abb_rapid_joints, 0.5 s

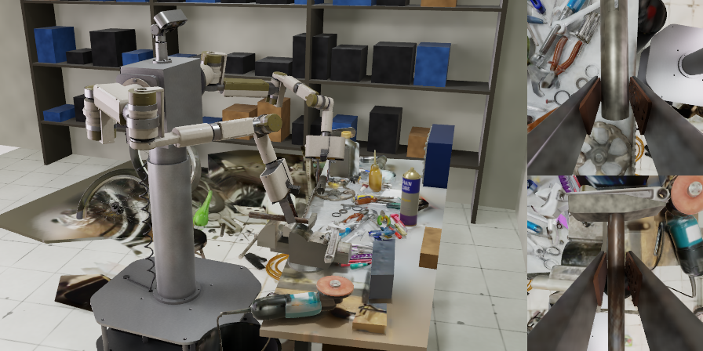R joints -3 53 -93 70 76 55, 554 -244 187, 36 2 -93, 7 -100 0, 21. L joints 10 42 -94 -98 63 39, 526 265 129, 6 -41 -91, -99 -16 0, 30. Camera 984 -1678 867, -32 88 -34, 94 34 0
T_ROB_R: MoveAbsJ [-2.8,53.0,-93.4,70.2,75.5,54.8], vmax, fine, tool0;
T_ROB_R: g_MoveTo 20.9;
T_ROB_L: MoveAbsJ [10.2,41.9,-93.9,-98.4,62.9,39.3], vmax, fine, tool0;
T_ROB_L: g_MoveTo 30.5;

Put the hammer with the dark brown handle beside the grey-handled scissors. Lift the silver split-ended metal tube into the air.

T_ROB_R: MoveAbsJ [5.7,56.3,-94.3,81.6,75.2,38.2], vmax, fine, tool0;
T_ROB_R: g_MoveTo 0.0;
T_ROB_L: MoveAbsJ [3.6,37.1,-94.7,-105.8,69.9,48.6], vmax, fine, tool0;
T_ROB_L: g_MoveTo 0.0;
